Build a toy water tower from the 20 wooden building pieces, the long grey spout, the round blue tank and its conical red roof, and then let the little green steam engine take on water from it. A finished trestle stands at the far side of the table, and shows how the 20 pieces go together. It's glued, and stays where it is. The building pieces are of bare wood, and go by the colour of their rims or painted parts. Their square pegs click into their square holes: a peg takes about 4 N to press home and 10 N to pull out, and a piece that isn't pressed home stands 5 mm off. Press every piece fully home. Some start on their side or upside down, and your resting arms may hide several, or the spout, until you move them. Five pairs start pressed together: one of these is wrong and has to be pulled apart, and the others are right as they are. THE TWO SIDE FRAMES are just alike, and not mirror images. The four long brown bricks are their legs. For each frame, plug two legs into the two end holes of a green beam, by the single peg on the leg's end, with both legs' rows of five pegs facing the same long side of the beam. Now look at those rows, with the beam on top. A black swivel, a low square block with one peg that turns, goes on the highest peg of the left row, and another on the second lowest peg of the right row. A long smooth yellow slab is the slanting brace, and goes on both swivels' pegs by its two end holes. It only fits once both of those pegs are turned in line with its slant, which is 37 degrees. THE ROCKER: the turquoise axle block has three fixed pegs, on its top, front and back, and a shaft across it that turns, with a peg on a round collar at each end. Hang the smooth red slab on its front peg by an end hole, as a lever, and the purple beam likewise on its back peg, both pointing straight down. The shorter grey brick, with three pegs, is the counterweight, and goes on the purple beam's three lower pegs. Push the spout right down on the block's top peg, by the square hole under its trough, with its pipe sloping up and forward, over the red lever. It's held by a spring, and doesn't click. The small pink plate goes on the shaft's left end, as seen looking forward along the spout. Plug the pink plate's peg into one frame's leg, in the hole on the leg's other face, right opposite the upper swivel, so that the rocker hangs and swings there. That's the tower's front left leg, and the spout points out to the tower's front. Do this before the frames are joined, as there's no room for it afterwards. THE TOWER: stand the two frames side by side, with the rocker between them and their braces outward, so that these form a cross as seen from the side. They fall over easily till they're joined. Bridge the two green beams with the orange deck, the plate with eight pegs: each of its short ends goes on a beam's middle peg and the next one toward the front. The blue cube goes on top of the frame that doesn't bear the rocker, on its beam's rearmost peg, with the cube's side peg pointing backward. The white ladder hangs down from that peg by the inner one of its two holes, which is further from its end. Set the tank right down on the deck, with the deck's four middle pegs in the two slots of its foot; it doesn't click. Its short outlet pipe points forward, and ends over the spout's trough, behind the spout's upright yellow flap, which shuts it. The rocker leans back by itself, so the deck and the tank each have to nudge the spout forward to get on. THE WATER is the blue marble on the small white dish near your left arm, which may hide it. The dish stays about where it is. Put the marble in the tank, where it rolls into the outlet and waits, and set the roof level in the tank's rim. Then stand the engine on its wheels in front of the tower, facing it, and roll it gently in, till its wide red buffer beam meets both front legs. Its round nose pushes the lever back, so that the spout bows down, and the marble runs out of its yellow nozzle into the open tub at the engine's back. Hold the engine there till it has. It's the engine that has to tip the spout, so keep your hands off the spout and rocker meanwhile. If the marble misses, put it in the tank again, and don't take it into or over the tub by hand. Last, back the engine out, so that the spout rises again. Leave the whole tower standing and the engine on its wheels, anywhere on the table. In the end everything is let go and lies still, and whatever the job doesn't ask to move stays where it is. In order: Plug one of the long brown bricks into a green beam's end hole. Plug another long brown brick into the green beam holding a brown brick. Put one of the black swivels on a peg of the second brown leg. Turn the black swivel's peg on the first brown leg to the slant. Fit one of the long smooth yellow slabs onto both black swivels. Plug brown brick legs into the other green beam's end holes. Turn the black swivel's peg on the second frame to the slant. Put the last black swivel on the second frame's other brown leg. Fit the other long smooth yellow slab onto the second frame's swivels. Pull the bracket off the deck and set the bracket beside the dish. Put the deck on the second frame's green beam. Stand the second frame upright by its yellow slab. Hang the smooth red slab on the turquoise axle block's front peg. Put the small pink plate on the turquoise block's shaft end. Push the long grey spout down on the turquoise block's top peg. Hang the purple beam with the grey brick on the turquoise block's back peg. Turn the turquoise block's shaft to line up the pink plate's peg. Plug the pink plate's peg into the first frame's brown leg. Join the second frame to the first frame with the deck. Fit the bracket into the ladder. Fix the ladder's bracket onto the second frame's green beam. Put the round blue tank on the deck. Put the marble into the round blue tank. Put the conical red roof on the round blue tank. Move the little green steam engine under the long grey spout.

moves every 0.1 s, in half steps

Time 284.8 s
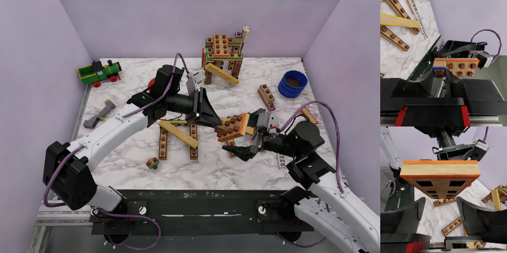C561 R529648327404500529529486595085 L525645336594534501534409475031

R486496514504504501500
R489492512506504502500
R493488510506504502500
R499486509506504502500
R501486506506504502500
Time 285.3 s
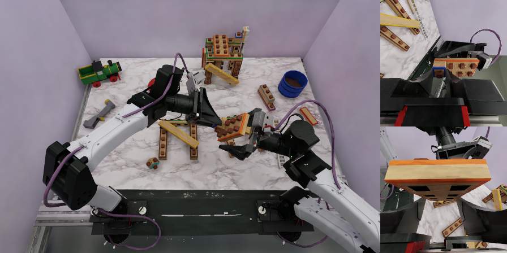C561 R527649328405501530530487594085 L525645336594535501534409475031

R501486506506502502500
R499486504506502502500
R501488503
R501488503
R500490500
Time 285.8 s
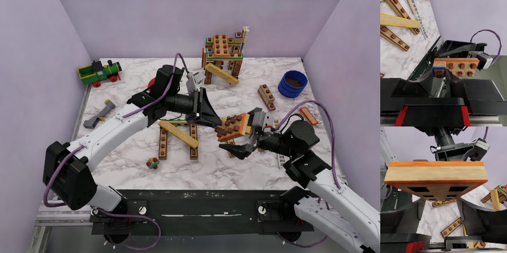C561 R527649329405500531531485594085 L525645336594535501534409475031

R500492500
R500492500
R500494500
R500494500
R500494500
R500494500
R500494500
R500494500
R500496500
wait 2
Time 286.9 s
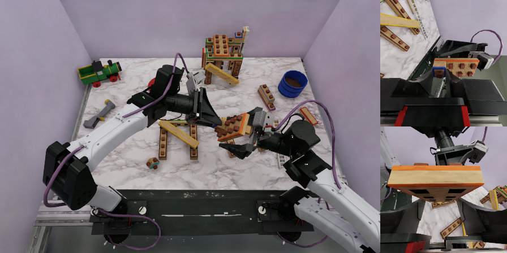C561 R527648329405500531531484594085 L525645336594535501534409475031

R500500500500500500460
R500500500500500500460
R500500500499500502460
R500500500499498502460
R498500499499498502460
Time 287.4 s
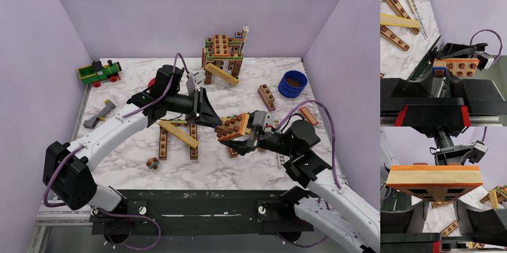C561 R527648329405500532531484594063 L525645336594535501534409475031

R500500500500500500460
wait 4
R505518503492504497490 L496492507504496498490
R510538507486506493490 L491484513507494497490
R517558507477508487490 L482476519508492496490
R522578503469508485490 L475466524511490495490
R526590501464512481490 L471460529512488493490
R529608503458514480490 L468454534514486493490
R528610504457516478490 L468454534514486493490
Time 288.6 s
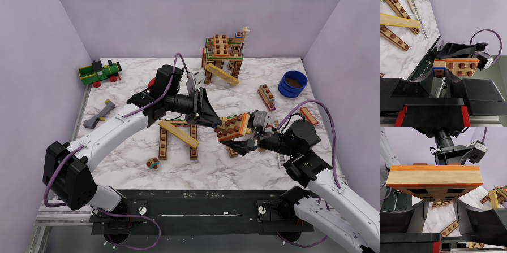C561 R528649330405501533532485594063 L523645337594534503534409476031

R527608503457514478490 L468454534514486493490
R517574492473504487490 L483466511511496495490
R512528489492498497490 L497488493503506499490
R509514489 L501502491499506502490
R503502488503494502490 L504508486496508502490
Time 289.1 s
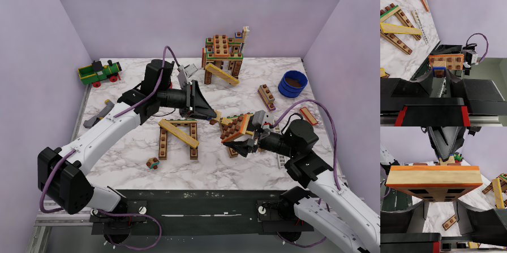C561 R531654330407508536535491593063 L520640340594532509533409474031

R497498486505492503490 L507512483496510502490
R494494487507492504490 L509516479495510504490
R495494489507494504490 L511518481495510504490
R495494489505494503490 L512520479493512503490
R497494491505496503490 L511522481492512504490
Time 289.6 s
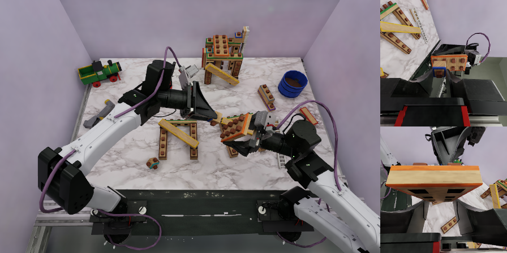C561 R530651330406503534533488593063 L521640339594532507533409473031

R495494489505494503490 L509524482492510504490
R495490489507494504490 L509526482492510504490
R495492489505494503490 L509522482492510504490
R497498491 L507522483494510506490
R497502491 L506522484494508506490
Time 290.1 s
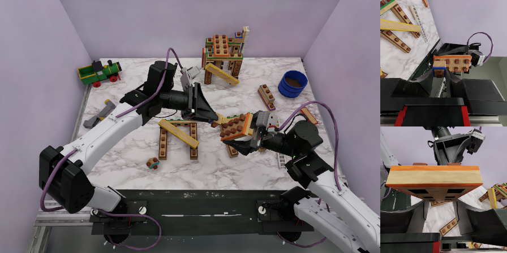C561 R530649330405500533532485593063 L521642338594533505533409474031

R498504492 L504520486495508504490
R498506492 L506518487495508504490
R498506492 L506518487495508504490
R498506492 L505516489496506502490
R499506494 L503510492496504502490
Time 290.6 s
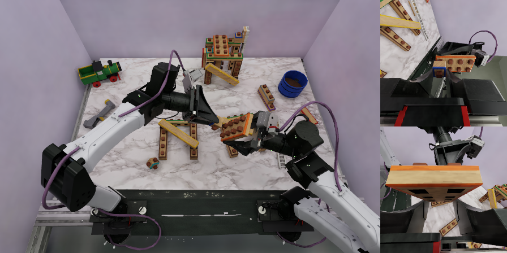C561 R529648329405499532532484594063 L522644337594535503534409475031

R499508494 L501502496
R499510497
R500510500
R500510500
R500510500
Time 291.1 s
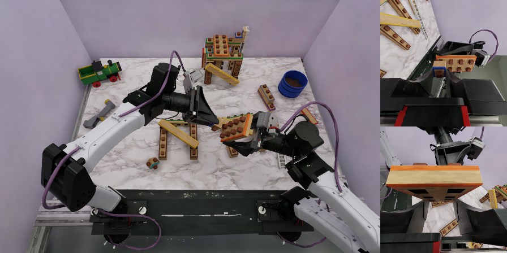C561 R529648329405499531531484594063 L522644336594535501534409475031

R500510500
R500508500
hold
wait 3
L481512521502490504490
L462524542503480509490
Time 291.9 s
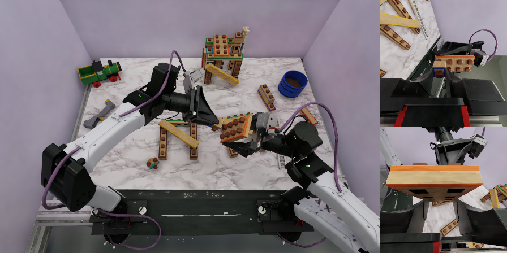C561 R529649328405500531531485594063 L522644336594535502534409475031

L450530553504476512490
L435542565503468517490
L426550564504466519490
L424554560504466522490
L419552557504464522490
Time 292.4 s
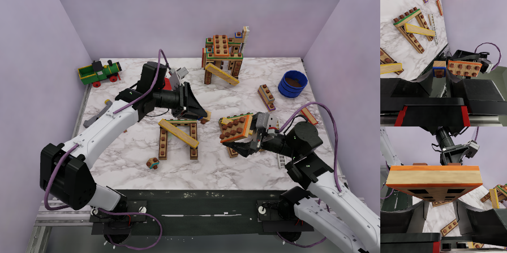C561 R529649328405500531531485594063 L513650346590541514544412480031

L414546553507464522490
L414544551507466522490
L409542547506466523490
L406544543505466525490
L405546538505466525490
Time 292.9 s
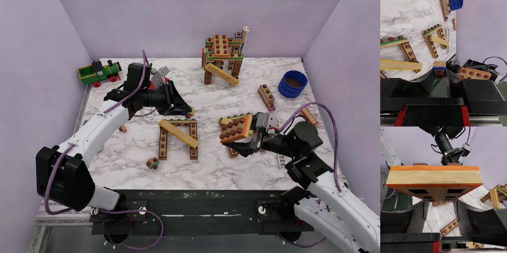C561 R529649328405500531531485594063 L498658356579552532557419489031

L401548533502466526490
L399546529502468526490
L399546526501468527490
L396548520501468527490
L395548514498468528490
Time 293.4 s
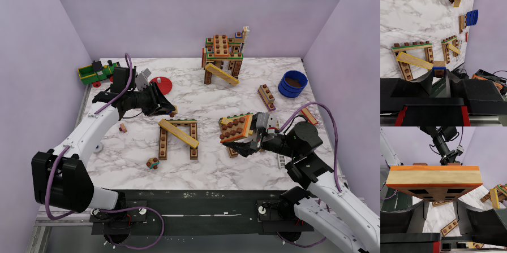C561 R529649328405500531530485594063 L482666362566561544568427500031

L392546510498470528490
L391544505497470529490
L392546500496470528490
L393546494496470528490
L392546489493470529490
